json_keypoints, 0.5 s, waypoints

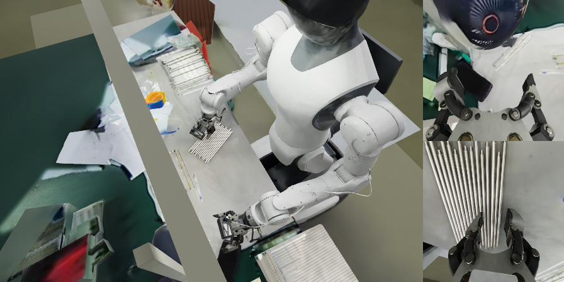R 294 -249 20, 25 14 -96, 51 -86 1, 47. L 458 242 130, 80 -12 -59, -17 -99 -3, 121. Camera 565 402 1130, -22 -46 -86, -90 43 0
{"right": {"points": [264.2, -265.8, 135.3, 277.4, -220.1, 20.2, 311.4, -277.6, 20.6]}, "left": {"points": [362.3, 255.9, 200.1, 446.6, 172.2, 127.9, 470.2, 310.8, 131.7]}}

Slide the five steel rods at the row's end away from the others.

{"right": {"points": [267.2, -263.7, 127.5, 280.5, -218.1, 12.4, 314.2, -275.2, 12.8]}}
